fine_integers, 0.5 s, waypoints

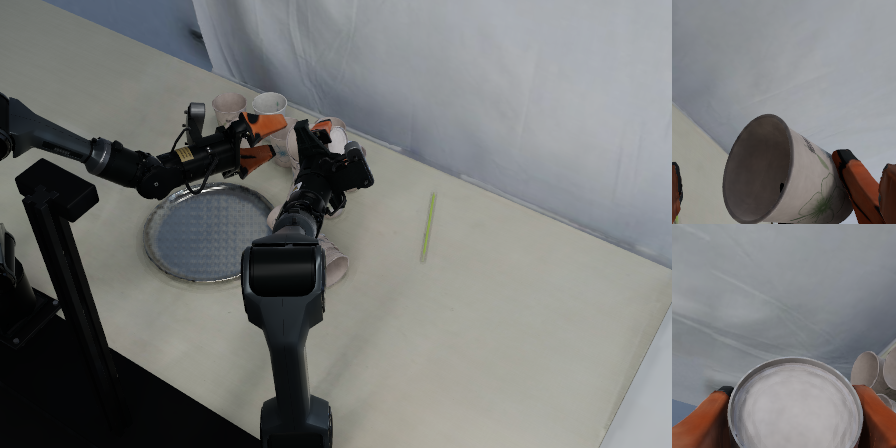R 423 -85 270, 94 33 -11, 4 -42 -91, 56. L 380 7 268, 88 -48 -4, -16 -37 92, 96. Camera -496 -666 1215, 59 36 -72, 53 -85 0
42321,-8496,26955,-16904,7294,-12127,5565,38007,671,26754,16459,5608,11220,9563

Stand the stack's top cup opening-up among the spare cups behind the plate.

43004,-7495,26879,-14857,9174,-10577,4930,36796,224,26592,14401,7290,9720,9576
